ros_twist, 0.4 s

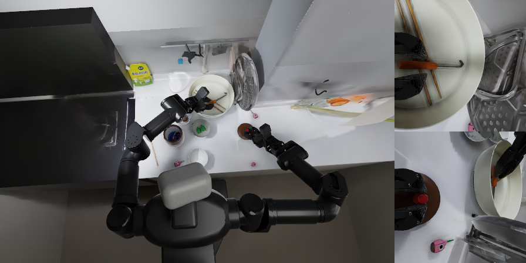R 427 -371 32, 65 37 -66, 50 -87 0, 21. L 615 -167 60, 37 -63 -68, -87 -50 0, 26. Camera 77 -49 1219, 29 -1 -96, -7 -100 -1

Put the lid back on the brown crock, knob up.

right_twist: {linear: {x: 0.000, y: -0.001, z: 0.000}, angular: {x: 0.00, y: -0.02, z: -0.02}}
right_gripper: {position: 0.000}
left_twist: {linear: {x: -0.002, y: 0.000, z: 0.002}, angular: {x: 0.00, y: 0.00, z: 0.00}}
left_gripper: {position: 0.029}
